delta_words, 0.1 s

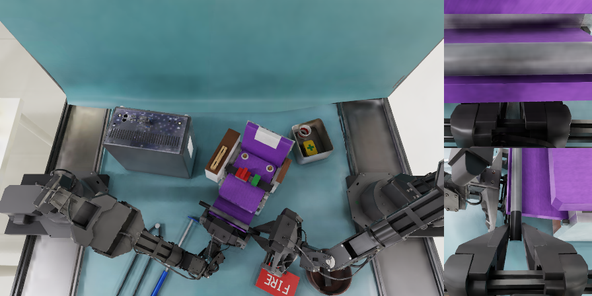R 91 746 93, -68 64 34, 46 1 89, 12. L 45 833 185, 48 24 84, 87 1 -50, 6. Camera 860, 0 91 42, 100 0 0

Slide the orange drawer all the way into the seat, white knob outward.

R right 1 down 2 away 1 tipaway 0 close 6 L right 2 up 2 away 15 tipnear 1 ccw 1 open 1
